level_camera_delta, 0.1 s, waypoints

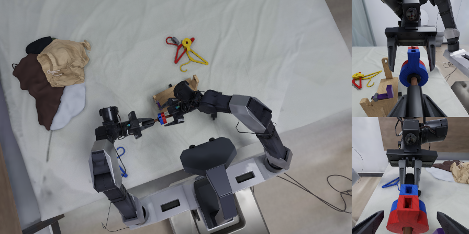R -53 1027 157, -75 61 -25, -32 0 95, 73. L -114 1041 134, 84 47 27, 31 -1 -95, 20. Camera 1302, 0 99 15, 100 0 0

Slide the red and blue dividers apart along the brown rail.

R492508496500500500459 L500500500500500499480
